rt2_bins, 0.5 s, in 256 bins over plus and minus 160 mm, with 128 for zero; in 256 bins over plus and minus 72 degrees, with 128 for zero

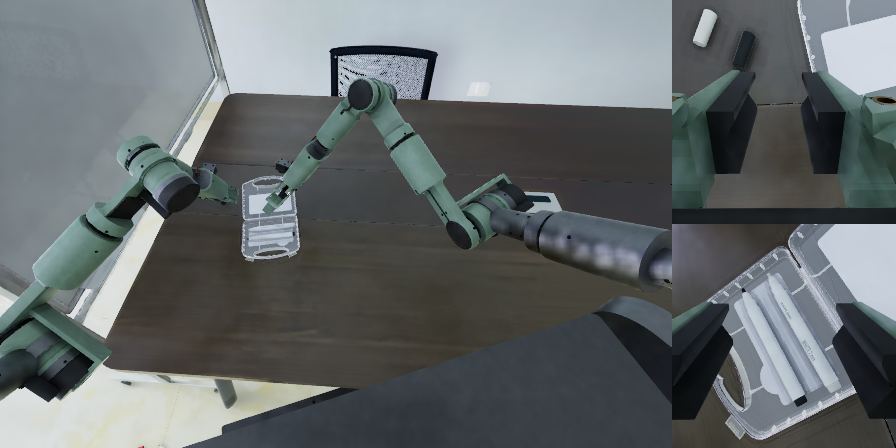R 635 -19 94, 9 58 -81, 75 -57 -33, 51. L 694 100 91, 50 -16 -85, -37 -93 -4, 23. Base. Head -17 53. Camera 107 -16 677, 58 -17 -79, -28 -96 0

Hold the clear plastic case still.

0 184 94 127 145 157 81 77 45 117 115 116 108 151 174 128 128 128 128 128
